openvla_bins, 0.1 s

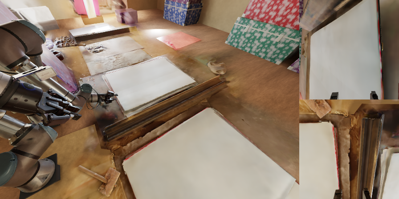R -263 48 380, 39 39 84, -51 -67 55, 30. L -322 -23 1027, 75 -5 66, -38 78 50, 45. Camera 845, 1 -65 -76

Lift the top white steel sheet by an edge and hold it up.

128 128 128 128 128 128 86 128 128 128 129 128 128 130
